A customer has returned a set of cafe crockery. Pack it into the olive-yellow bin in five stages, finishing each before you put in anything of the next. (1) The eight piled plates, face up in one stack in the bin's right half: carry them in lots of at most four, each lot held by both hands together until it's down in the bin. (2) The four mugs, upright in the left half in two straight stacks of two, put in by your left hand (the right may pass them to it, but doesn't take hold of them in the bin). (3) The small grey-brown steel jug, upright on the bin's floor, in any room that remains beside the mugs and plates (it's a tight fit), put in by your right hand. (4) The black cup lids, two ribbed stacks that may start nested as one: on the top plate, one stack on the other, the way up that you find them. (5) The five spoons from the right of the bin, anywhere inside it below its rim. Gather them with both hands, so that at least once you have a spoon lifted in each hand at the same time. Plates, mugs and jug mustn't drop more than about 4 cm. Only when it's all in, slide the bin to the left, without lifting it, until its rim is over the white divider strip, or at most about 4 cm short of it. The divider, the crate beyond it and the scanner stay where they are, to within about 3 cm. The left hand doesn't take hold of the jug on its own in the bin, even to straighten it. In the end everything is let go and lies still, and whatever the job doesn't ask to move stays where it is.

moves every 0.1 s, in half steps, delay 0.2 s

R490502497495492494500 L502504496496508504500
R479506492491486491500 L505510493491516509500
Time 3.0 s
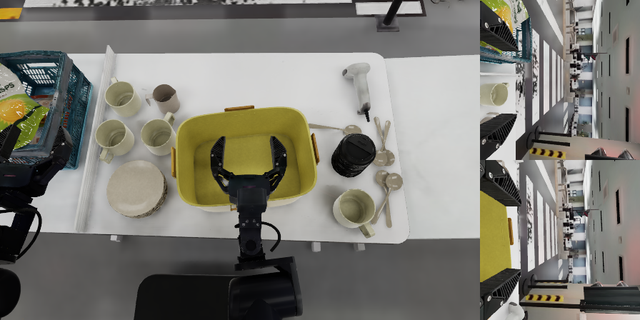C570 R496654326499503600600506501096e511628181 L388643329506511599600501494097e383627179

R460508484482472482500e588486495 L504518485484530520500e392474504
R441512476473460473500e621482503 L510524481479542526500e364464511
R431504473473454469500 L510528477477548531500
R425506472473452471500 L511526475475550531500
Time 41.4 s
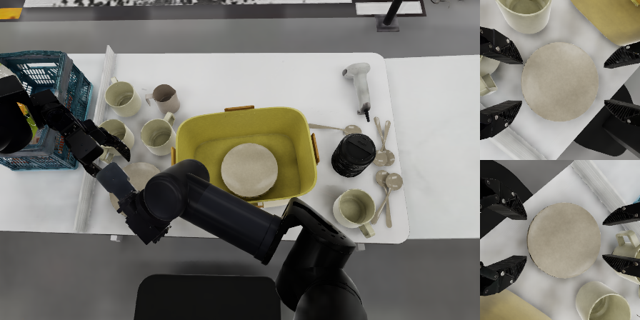C570 R433701289477595522572502569062e520626252 L406702320520596479427500431062e359603267

R498522504502502498500 L498512504513500513500
R500530502 L504520500511500511500
R498530498 L504524496507500507500
R502526498 L500522496505500506500
R500520500 L500518496504500504500
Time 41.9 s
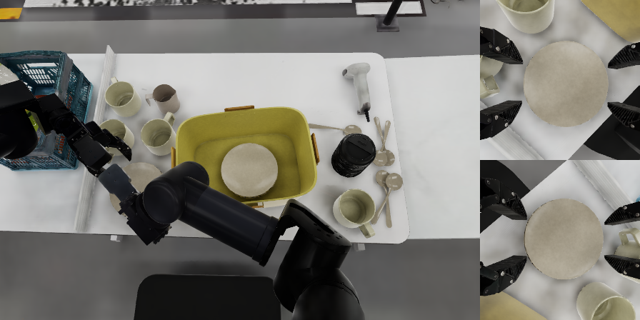C570 R433706290478595523573500568062e519626251 L405706322512598487427500431062e358603266

R498514500 L504516496498500498500
R498512500 L503516494493500495500
R498512502e501494512 L500516496491500493500
R500510502e501492514 L498514498493500493500
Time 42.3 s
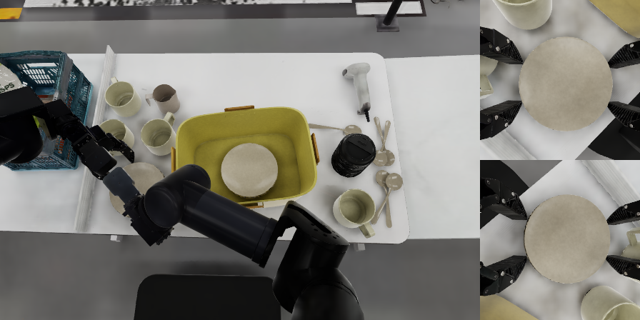C570 R433710289478595522573501568062e519626252 L406709321514598486427500432062e360605267

R502508504 L498510500491498493500
R502508502 L500508496489498491500
R502504502 L498504500493498495500
L494502503
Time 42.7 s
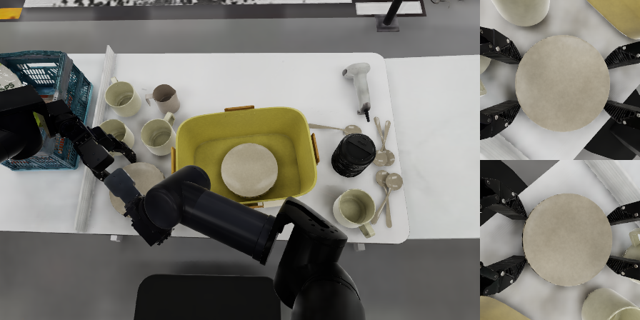C570 R433712290478595523573500568062e519626253 L407711320519596480427501432062e364605269

hold
hold
hold
R500500502
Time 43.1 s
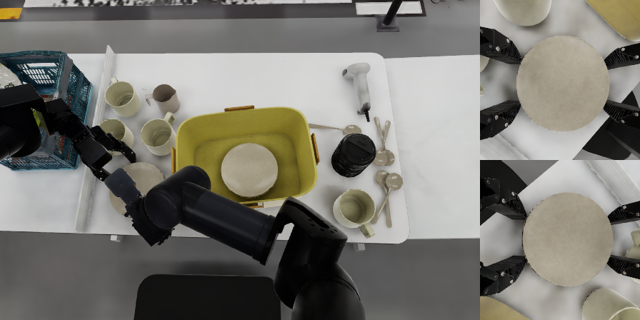C570 R433712290478595523573501568062e519626253 L406711321520596479427500431062e366605269

R496500504 L502500496
R493500509 L505502493
R489498511 L507502489
R489496513 L511502487
R486492516 L515502486500502500500
R486490516 L520502484
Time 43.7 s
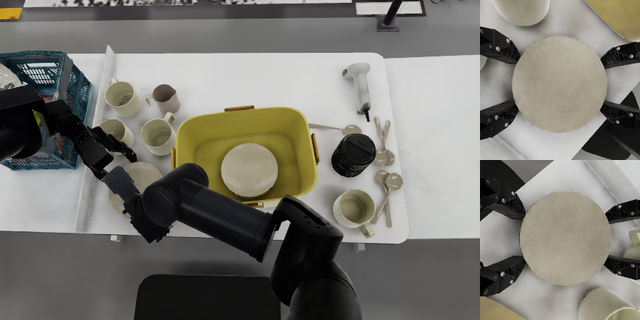C570 R432712291479595522573500569063e517625254 L406711320519596480428500431062e365606269

R487490513502502502495 L520502484498504496500
R489490513502502502495e497492512 L520500484498504496500
R489490513502502502495e499492512 L521500486498504496500
R489490513504502504506 L521502486498504496500
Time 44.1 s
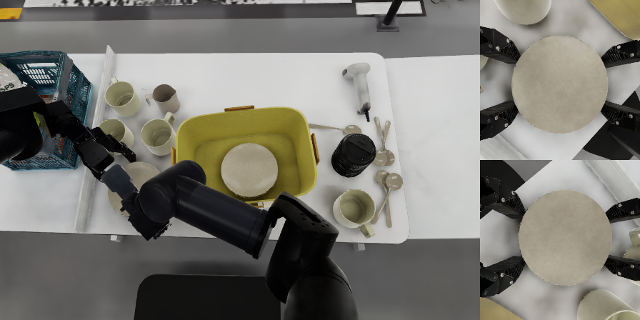C570 R432712292480596521573500569063e516625255 L406712320518596481428500431063e364606268

R489490513 L521502488497504494500
R489490513 L521500488497504494500
R489490513 L521500486498504496500
R489490513 L521500486498504496500
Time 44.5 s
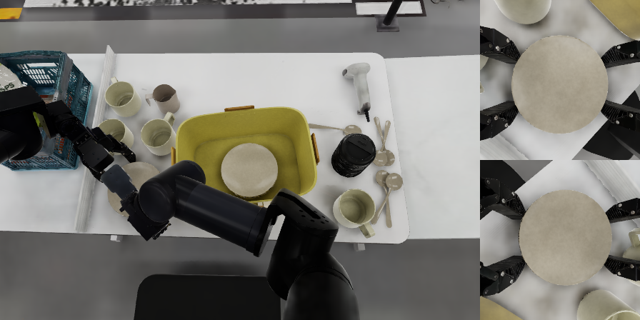C570 R432712291480596521572500569062e516624256 L406712320518596481428500431063e364606268

R489492513 L521500488498504496500
R489492513 L521500488498504496500
R489490513 L521500486498504496500
R489490513 L521500486498504496500
R489490513 L523500486497504494500
R491488513505502506500 L521500486495504494500
R491486511507502507500 L521498486495504492500
R491484511509502507500 L519496486495504492500
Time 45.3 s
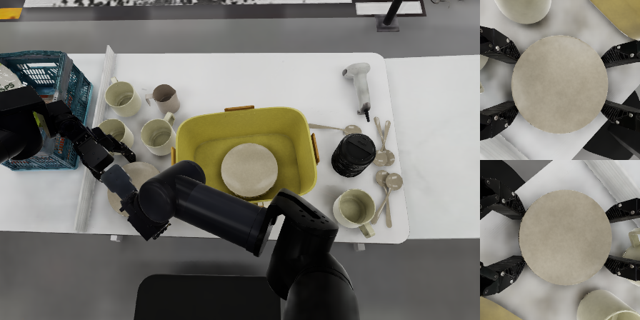C570 R432712291479595522572500569062e517624256 L406712320518596480428499431063e365606268

R493484511507502505490 L517496488495504494488
R493484513505502506490 L517494490498502496488
R495484513504502504484 L517494492498502496482
R495482511504502504487 L519494490498504496487
